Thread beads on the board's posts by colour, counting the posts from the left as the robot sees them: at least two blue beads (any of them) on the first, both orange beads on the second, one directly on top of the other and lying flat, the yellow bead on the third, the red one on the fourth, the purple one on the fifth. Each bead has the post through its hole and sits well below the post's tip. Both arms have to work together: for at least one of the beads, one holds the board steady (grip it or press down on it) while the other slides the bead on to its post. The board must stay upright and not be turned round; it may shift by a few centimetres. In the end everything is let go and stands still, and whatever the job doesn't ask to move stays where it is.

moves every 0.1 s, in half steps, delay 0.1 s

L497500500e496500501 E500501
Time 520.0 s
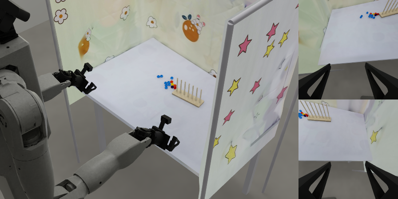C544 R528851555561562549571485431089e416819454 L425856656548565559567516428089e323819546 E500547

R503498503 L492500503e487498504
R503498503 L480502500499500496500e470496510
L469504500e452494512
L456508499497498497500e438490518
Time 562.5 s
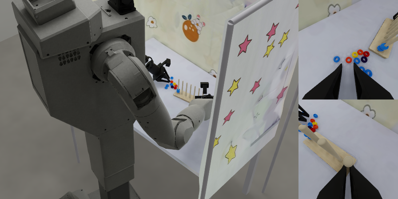C544 R575885653499567575600500501007e522810526 L532887698574568500500500400029e408800650 E500547

L502514501
L500508500
hold
hold
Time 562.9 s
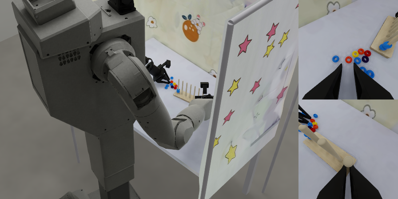C544 R575885653499567575600500501007e522810526 L532889698574567500500500400029e410801649 E500547

hold
L510500499
L519500500
L525500501
L526500500
L515500498500498500487
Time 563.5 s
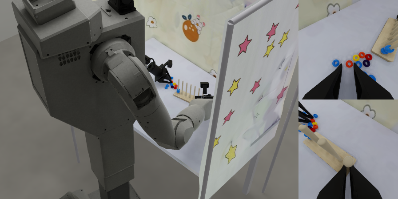C544 R575885653499567575600500501007e522810526 L536889698574567500500501400029e412801649 E500547

L504500500500498500487
L497502501500500500492
hold
hold
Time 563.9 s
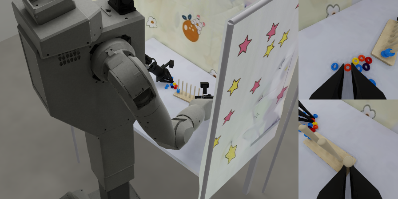C544 R575885653499567575600500501007e522810526 L537889698574567500500501400018e412802649 E500547

hold
L494478494500496500500
L491450485500494500500
L492440471499482497500
L487452471501468498500
L490464456499462497500
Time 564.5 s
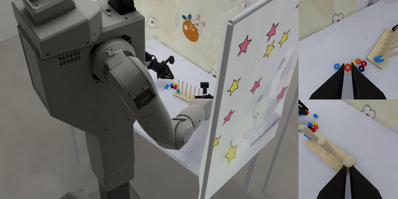C544 R575885653499567575600500501007e522810526 L537879698574566510511503401018e407802646 E500547

L499470433497464493500
L504472429495464492500
L502470436496462495500
L505464442499462494500
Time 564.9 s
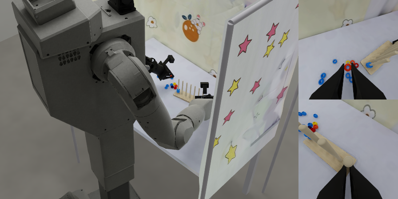C544 R575885653499567575600500501007e522810526 L536872690570564531538503407018e401807633 E500547

L510462443498462492500
L512466439497462493500
L510468438497462493500
L515466438498462492500
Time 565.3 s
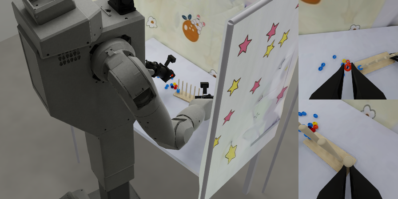C544 R575885653499567575600500501007e522810526 L537864682561561551562503422018e404814615 E500547

L516466444498462492500
L522474450499474494500
L526480457498488496500
L521484473
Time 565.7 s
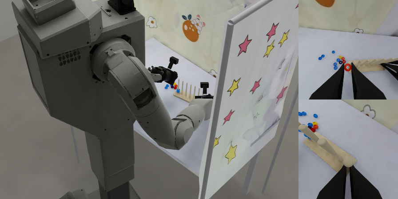C544 R575885653499567575600500501007e522810526 L539859672550559563578501437018e411818598 E500547

L512486484501496498500
L516492493
L518498497
L521502501
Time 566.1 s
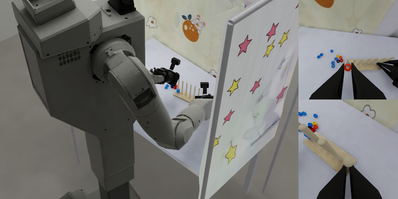C544 R575885653499567575600500501007e522810526 L541858670549559564579501439018e414818595 E500547

L517506503
L516506501
L516504501
L512502500
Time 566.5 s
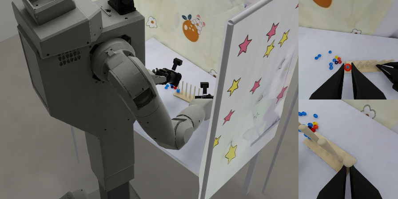C544 R575885653499567575600500501007e522810526 L544859670549559564579501439018e416819595 E500547

L507498500
L504498498
hold
hold
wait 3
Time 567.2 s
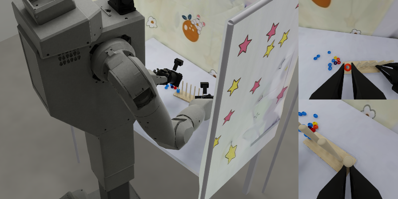C544 R575885653499567575600500501007e522810526 L545859670549559564579501439018e417819596 E500547

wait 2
L508502503
L514506504
L517506503
L517506503
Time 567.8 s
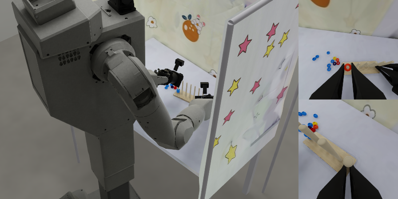C544 R575885653499567575600500501007e522810526 L546860670549559564579500439018e419819596 E500547

L515506502
L513508501
L511506502
L506504501
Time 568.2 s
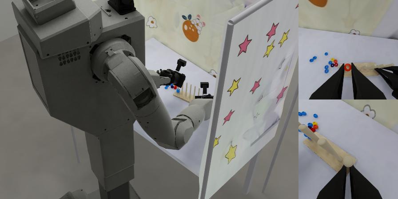C544 R575885653499567575600500501007e522810526 L549861671549559564579500439018e421819596 E500547

hold
hold
hold
L499506502
L499512502
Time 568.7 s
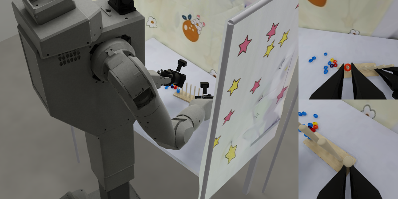C544 R575885653499567575600500501007e522810526 L550861671549559564579500439018e422819597 E500547

L499522502
L500532500
L500546500
L500556500
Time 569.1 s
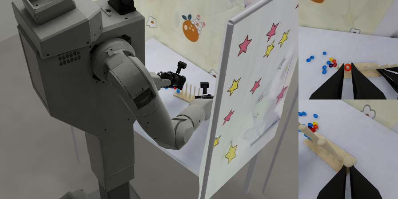C544 R575885653499567575600500501007e522810526 L550866671549558565579500439018e422819597 E500547

L498538499
L499532497
L501532498
L500536500
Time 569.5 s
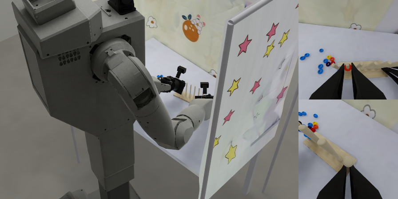C544 R575885653499567575600500501007e522810526 L550874671549558564579500439018e424819597 E500547

L498528499
L500520500
L501518498
L500518500
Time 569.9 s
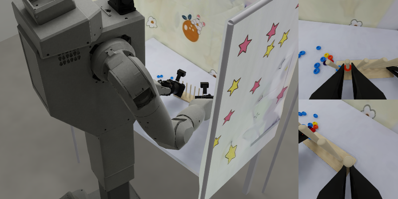C544 R575885653499567575600500501007e522810526 L549879671549558564579500439018e425819597 E500547

L500516500
L500514500
L496508502499500502506
L494504506499500502506
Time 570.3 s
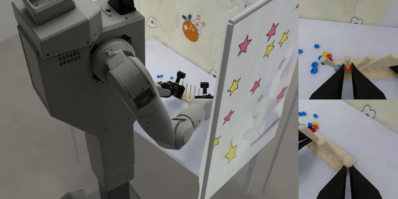C544 R575885653499567575600500501007e522810526 L549882671549559564579500439018e425819598 E500547

L495500504500500500505
L496500502
L496502502
L496500502
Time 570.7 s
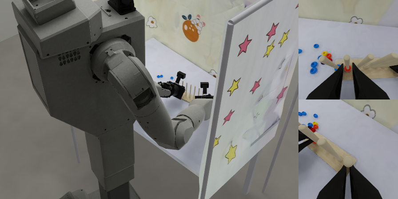C544 R575885653499567575600500501007e522810526 L549882671549559564579500439023e425819597 E500547

hold
L496502502
L498502503
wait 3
L484492481
L468484464
L449478480496510502500
L435484502493520507500
L438490544494526510500
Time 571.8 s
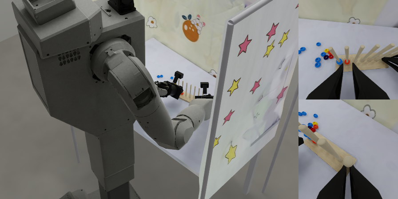C544 R575885653499567575600500501007e522810526 L545878666553560560575499434023e418819597 E500547

L452494567497524508500
L470500559497522508500
L485498535500512504500
L495508523499508502500
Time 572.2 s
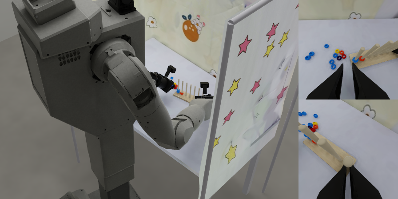C544 R575885653499567575600500501007e522810526 L535878676558565550565501424023e407816609 E500547

L503520511497508501500
L499524513498506503500
L497516520499504502500
L499512516499504502500
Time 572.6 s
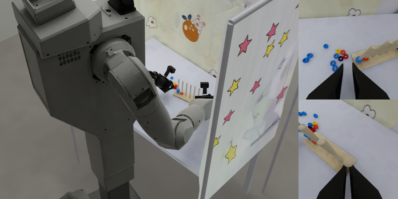C544 R575885653499567575600500501007e522810526 L535881678559567545560501420023e406815613 E500547

L500510512
L503510507
L507514500
L509514496
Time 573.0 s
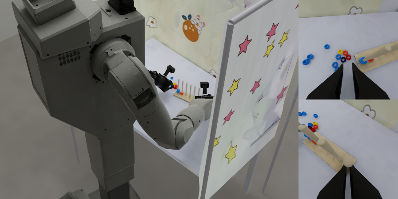C544 R575885653499567575600500501007e522810526 L535883681559567545560501420023e407814615 E500547

L508508498
L507502497
L507500497
L505500496
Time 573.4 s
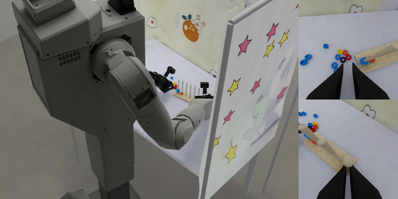C544 R575885653499567575600500501007e522810526 L535885681559567545560501420023e408815616 E500547

L505500496
L504500498
hold
hold
hold
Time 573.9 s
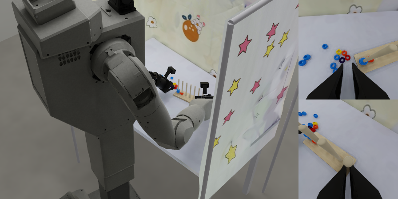C544 R575885653499567575600500501007e522810526 L535885681559567545560501420023e408815615 E500547

hold
L500508500
L499518502
L499522502
L500522500
L510512506
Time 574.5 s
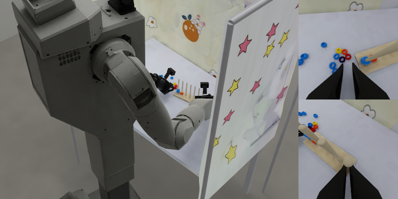C544 R575885653499567575600500501007e522810526 L535888681559567545560501420023e409815615 E500547

L519506512
L524498517
L524498517
L520500513
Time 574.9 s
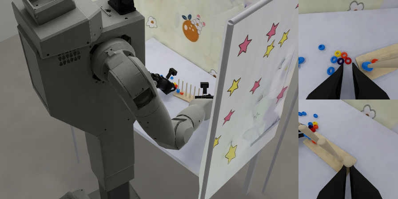C544 R575885653499567575600500501007e522810526 L538889683559567545560501420023e413815617 E500547

L515500509
R500496500500500500513 L507502504500502500493
R500496500500500500513 L502502501500502500493
R497480479500500500509 L493476503
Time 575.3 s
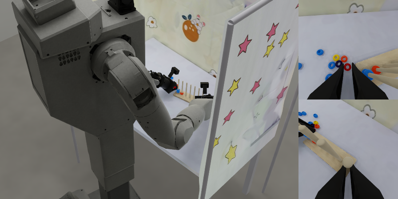C544 R575885653499567574600500501018e522811524 L541889684560567544559500419018e415815618 E500547

R495462459 L485448505
R484452427501502498500 L485420502501496498500
R475456407498506499500 L478416505504492498500
R471464407499518502500 L484426488502492497500
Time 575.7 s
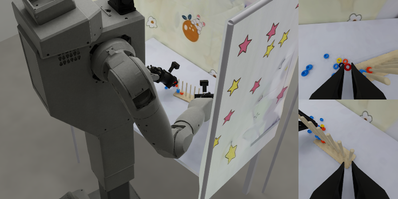C544 R573876645500566575600499501019e520813515 L541877686560566546560501420018e412815618 E500547

R469470422499526502500 L489434479502492497500
R468478445501524503500 L492450479499494497500
R460476454501522503500 L500454469500494496500
R463472446501526503500 L503448464502492497500
